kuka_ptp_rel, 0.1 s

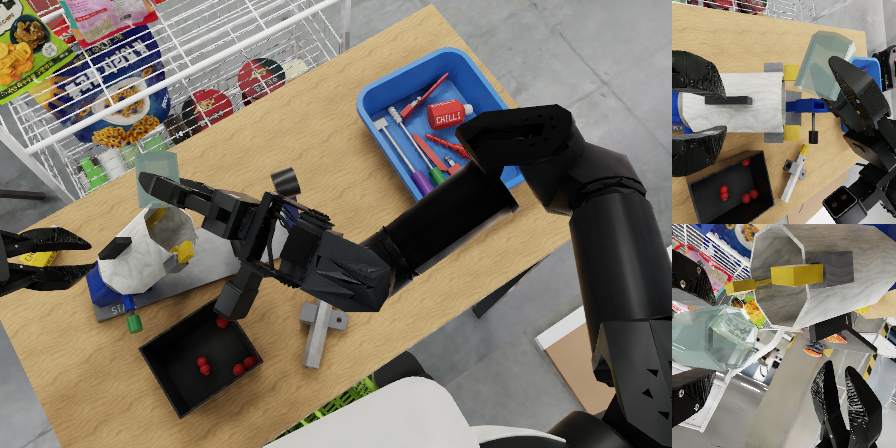R joints -74 -36 110 -114 41 61 9, 585 2 240, 88 43 -20, -3 47 88, 56. L joints -81 34 -87 -45 38 -7 -83, 555 144 209, -17 -70 -69, -97 24 -1, 26. Camera 137 6 1077, 28 -19 -94, -57 -82 0

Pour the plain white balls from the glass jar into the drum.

R: PTP_REL {A1 -0.41, A2 -1.44, A3 -2.51, A4 -1.22, A5 -3.94, A6 -2.98, A7 0.56}
R: GRIP(14.8)
L: GRIP(27.5)
